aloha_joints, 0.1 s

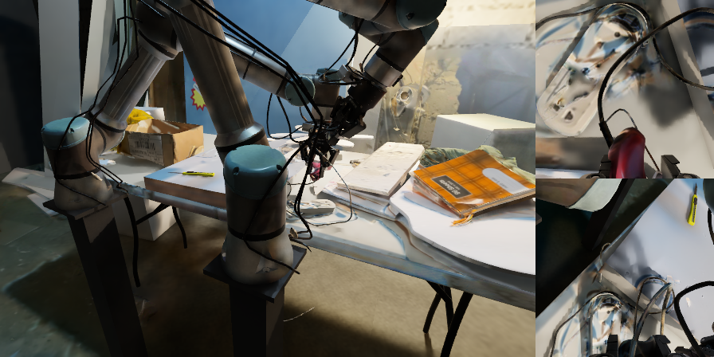R joints 36 -108 122 -78 -72 -10, 307 -352 245, 0 53 -85, 74 57 35, 30. L joints 28 -49 74 -111 -96 -49, 429 -275 86, -13 3 -99, 22 98 0, 41. Camera -420 -549 437, 81 43 -39, 47 -88 0
[0.497, -0.853, 1.298, -1.930, -1.675, -0.853, 0.47, 0.636, -1.886, 2.133, -1.356, -1.256, -0.172, 0.34]

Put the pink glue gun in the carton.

[0.600, -0.960, 1.379, -2.010, -1.700, -0.731, 0.01, 0.636, -1.885, 2.133, -1.356, -1.256, -0.172, 0.00]
